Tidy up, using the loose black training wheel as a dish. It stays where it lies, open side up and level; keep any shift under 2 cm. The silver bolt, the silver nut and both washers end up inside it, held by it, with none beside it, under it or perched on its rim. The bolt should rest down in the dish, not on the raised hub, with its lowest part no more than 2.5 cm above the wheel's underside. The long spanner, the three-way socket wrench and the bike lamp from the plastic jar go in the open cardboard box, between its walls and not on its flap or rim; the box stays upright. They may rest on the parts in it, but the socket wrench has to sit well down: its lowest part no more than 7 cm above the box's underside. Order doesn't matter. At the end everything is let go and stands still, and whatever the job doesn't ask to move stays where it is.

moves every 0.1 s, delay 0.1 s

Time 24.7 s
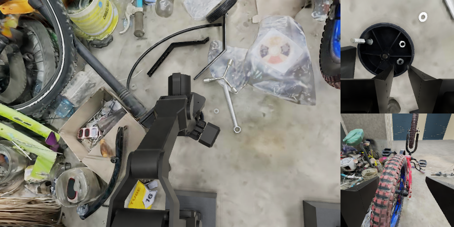C573 R573550290500520598600502499086 L475677276499600499588501453025

hold
L502500502
L509500508500497499500
L518501516500493499500
L526502522500489499500
L531502524500488500500
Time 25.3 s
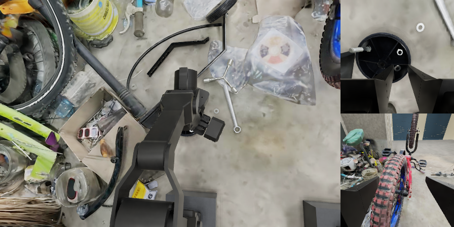C573 R573550290500520598600502499086 L481677281499600499592500460025

L534503522500488500500
L533504519499488499500
L528504514500490499500
L518503509500494500500
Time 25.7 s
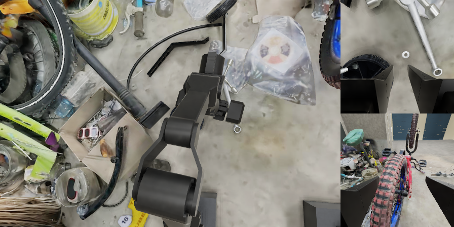C573 R573550290500520598600502499086 L494679289500600499597500475025

L507502503
hold
hold
hold
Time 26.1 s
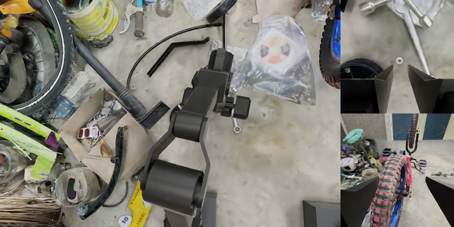C573 R573550290500520598600502499086 L495679289500600499597500477025

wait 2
L500506500
L500512499
L500515499
L500514500
L499511500
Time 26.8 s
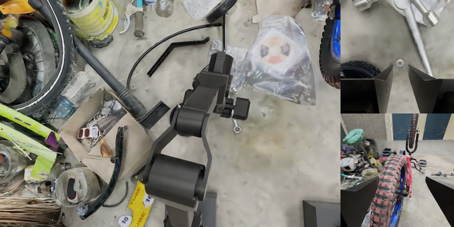C573 R573550290500520598600502499086 L495684289500600499597500477025

L499509500
L500508500
L500505500
hold
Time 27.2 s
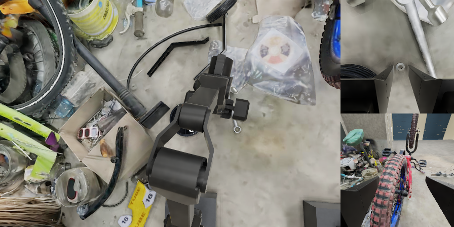C573 R573550290500520598600502499086 L495687289500600499597500477025

L499500499500500500475
L500500499500500500475
L500501499500500500487
L501501499500500500488
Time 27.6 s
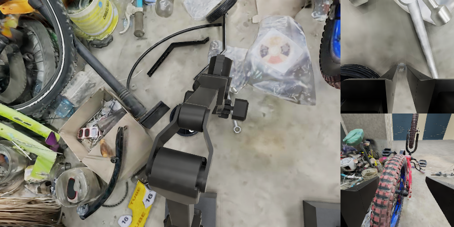C573 R573550290500520598600502499086 L495687290499600499597501478012

L501501499499500500488
L501501499499500500488
L501494500
L500488499
L500484499
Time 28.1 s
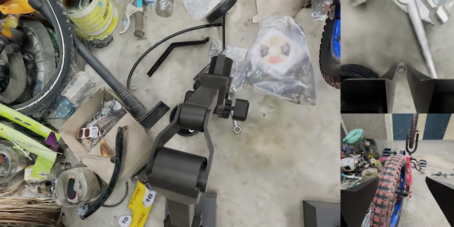C573 R573550290500520598600502499086 L495686289499600498597500477012

L500484501
L500484502
L500484501
L499490501
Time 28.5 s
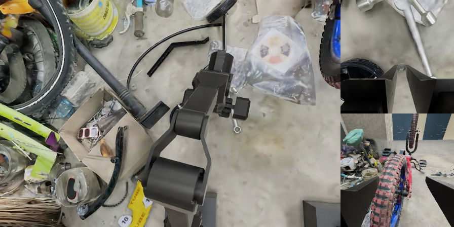C573 R573550290500520598600502499086 L495680289499600498597500477012

L499496500
hold
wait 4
L494499502500501500490
L479498503500503500490
